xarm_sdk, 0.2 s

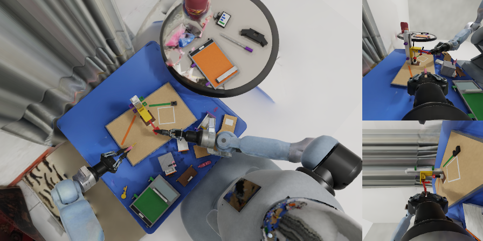R 435 18 115, 82 57 -1, -1 0 -100, 7. L 471 155 91, -10 -85 -52, -100 7 6, 11. Camera 267 52 1304, 10 -11 -99, -73 -69 0
right.set_servo_cartesian([434.7, 17.7, 114.9, -90.6, 0.3, -55.6])
right.set_gripper_position(56)
left.set_servo_cartesian([470.6, 155.1, 91.1, 173.0, -58.7, -88.2])
left.set_gripper_position(93)

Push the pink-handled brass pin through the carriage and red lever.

right.set_servo_cartesian([434.6, 17.7, 114.7, -90.7, 0.3, -55.6])
right.set_gripper_position(0)
left.set_servo_cartesian([500.8, 132.7, 101.6, 174.4, -59.5, -91.6])
left.set_gripper_position(0)
